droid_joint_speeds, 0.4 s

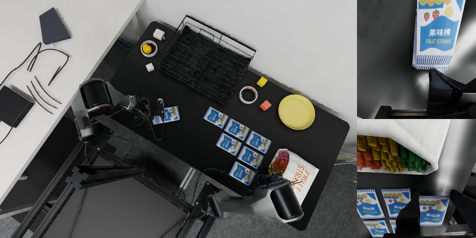R joints -40 111 -33 -3 20 54, 162 -445 29, -4 3 -100, -100 3 4, 72. L joints -39 112 -32 -1 9 11, 191 139 18, 5 -6 -100, -79 -61 0, 0. Camera 54 -104 1081, 18 11 -98, 48 -88 0

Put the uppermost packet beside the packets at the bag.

[-0.02, 0.09, 0.00, 0.00, -0.09, -0.02, 0.32, 0.00, 0.00, 0.00, 0.00, 0.00, 0.00, 1.00]
